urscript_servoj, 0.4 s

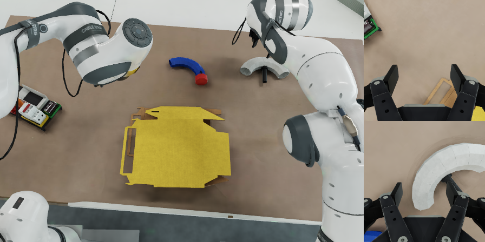R joints 17 48 -14 -56 11 103 48, 756 -275 89, 0 0 -100, -67 -74 0, 70. L joints 74 19 -113 -121 45 104 -87, 502 253 196, 22 39 -89, 59 -78 -20, 74. Camera 8 1 965, 43 2 -90, 7 -100 2
servoj([0.2888, 0.8446, -0.2389, -0.9745, 0.1904, 1.7930, 0.8419]) # right
rq_move(52) # right
servoj([1.2942, 0.3240, -1.9718, -2.1047, 0.7849, 1.8093, -1.5141]) # left
rq_move(39) # left

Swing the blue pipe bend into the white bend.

rq_move(51) # right
servoj([0.8699, 0.1521, -1.5106, -1.9422, 0.5758, 1.8772, -1.2849]) # left
